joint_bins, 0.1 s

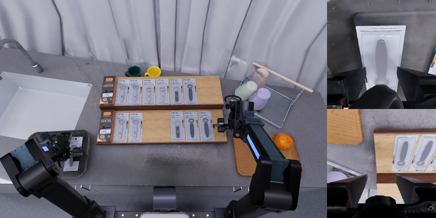R joints -8 95 56 -25 -4 -6, 374 -282 175, 42 0 -91, -2 100 0, 58. L joints 41 109 46 -14 11 38, 260 444 68, 26 2 -97, -4 100 1, 52. Camera -5 -6 1035, 47 2 -88, 1 -100 -1

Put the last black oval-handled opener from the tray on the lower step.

128 128 128 128 128 128 172 123 120 129 120 127 123 34
